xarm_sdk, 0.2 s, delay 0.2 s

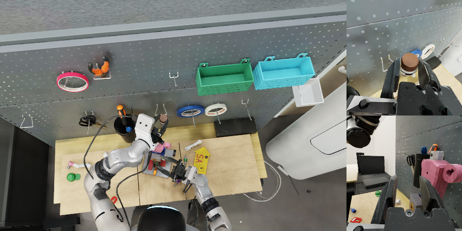R 262 46 283, 30 89 34, 95 -31 -1, 34. L 385 44 406, 85 -41 -33, -45 -89 -2, 29. Camera 75 -10 1257, 36 2 -93, 8 -100 1
right.set_servo_cartesian([261.8, 45.9, 282.8, -1.7, -69.9, -106.5])
right.set_gripper_position(352)
left.set_servo_cartesian([384.6, 43.8, 405.9, -176.3, -70.4, -30.0])
left.set_gripper_position(293)

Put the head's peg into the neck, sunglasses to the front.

right.set_servo_cartesian([262.0, 45.7, 282.7, -1.5, -69.9, -106.7])
right.set_gripper_position(343)
left.set_servo_cartesian([324.7, 69.2, 409.3, -177.1, -67.3, -46.2])
left.set_gripper_position(0)
